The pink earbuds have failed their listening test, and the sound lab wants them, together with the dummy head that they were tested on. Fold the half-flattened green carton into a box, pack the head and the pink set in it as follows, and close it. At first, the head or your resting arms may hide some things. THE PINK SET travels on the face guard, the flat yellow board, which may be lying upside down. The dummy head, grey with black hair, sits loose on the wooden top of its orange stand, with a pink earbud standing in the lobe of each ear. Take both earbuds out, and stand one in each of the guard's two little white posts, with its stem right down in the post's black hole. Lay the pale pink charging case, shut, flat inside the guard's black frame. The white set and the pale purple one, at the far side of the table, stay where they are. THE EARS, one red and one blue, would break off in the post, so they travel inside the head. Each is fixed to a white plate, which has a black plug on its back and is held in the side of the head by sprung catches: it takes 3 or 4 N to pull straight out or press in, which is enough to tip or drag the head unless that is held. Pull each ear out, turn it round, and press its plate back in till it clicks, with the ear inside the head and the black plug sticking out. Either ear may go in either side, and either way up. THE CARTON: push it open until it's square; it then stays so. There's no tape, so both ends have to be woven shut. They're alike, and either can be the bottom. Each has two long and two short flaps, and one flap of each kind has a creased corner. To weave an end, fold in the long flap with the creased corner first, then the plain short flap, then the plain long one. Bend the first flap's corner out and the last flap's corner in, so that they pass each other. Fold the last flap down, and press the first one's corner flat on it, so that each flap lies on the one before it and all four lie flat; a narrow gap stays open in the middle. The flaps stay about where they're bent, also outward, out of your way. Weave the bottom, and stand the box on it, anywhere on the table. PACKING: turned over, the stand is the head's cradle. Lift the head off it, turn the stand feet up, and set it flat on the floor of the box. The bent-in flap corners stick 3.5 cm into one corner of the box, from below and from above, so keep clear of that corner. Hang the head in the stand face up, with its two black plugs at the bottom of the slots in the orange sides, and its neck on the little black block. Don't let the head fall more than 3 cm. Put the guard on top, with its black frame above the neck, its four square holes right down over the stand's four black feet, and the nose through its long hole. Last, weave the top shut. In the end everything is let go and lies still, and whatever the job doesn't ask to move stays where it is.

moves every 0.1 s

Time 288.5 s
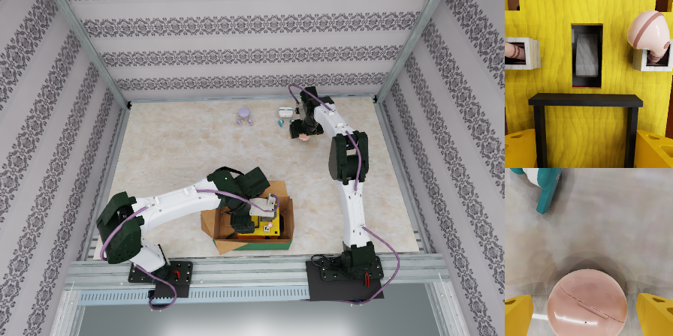C561 R546739420495597524598500520070 L494711322522598499497500400061

L501503501
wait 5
L499501499
L499501498
L499501498
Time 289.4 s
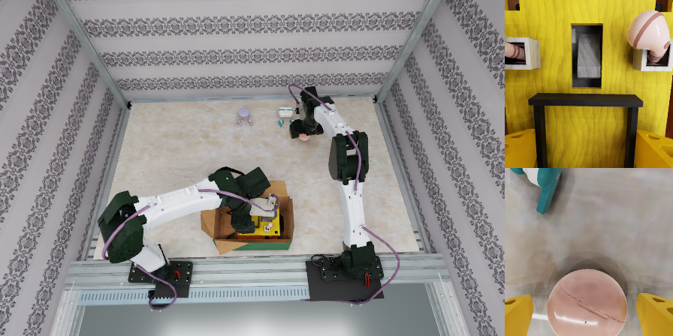C561 R546739420495597524598500520070 L494712322522598499498500400061

hold
L500501499
L500502499
L500503499
L501503499
